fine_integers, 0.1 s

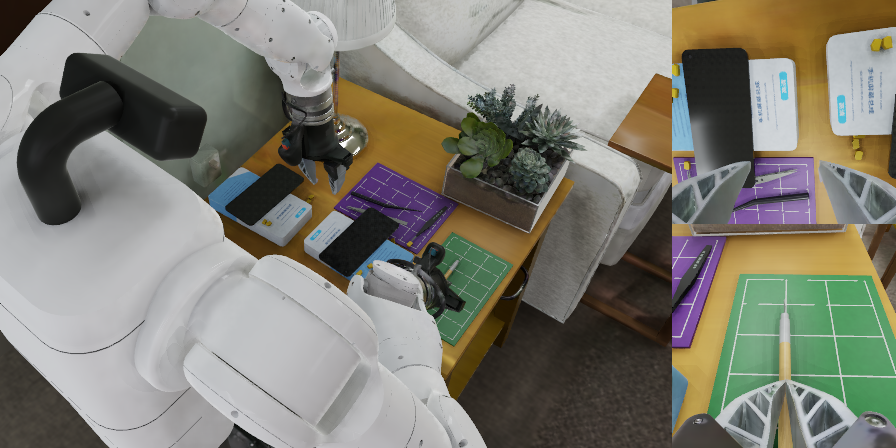R 513 -98 15, 73 2 -69, 2 -100 -1, 7. L 508 161 130, 0 -14 -99, 4 99 -14, 45. Camera -199 -396 1089, 51 38 -77, 60 -80 0
51311,-9843,1507,-28714,-296,-12342,747,50845,16083,13011,561,31326,-2183,4494

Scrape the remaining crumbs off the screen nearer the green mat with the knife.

51326,-9713,1449,-28691,-425,-12349,2104,50849,16059,13015,562,31336,-2180,4534
